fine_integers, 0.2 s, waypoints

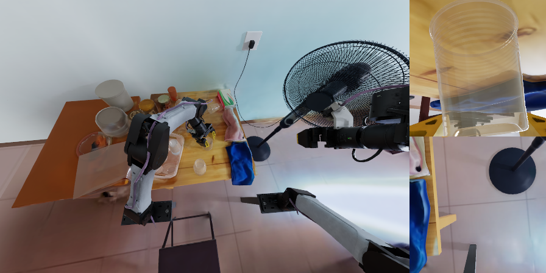R 210 -344 279, 45 -1 -89, 0 -100 1, 94. L 310 10 70, -37 -50 -78, 79 -61 2, 45. Camera 46 73 638, 46 -6 -89, -6 -100 3
20982,-34363,27935,30468,97,7283,9380,30987,957,7043,24330,11862,-8432,4530

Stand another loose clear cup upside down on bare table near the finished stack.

20974,-34347,27950,30467,101,7277,9410,30598,863,7381,24254,11857,-8641,7396
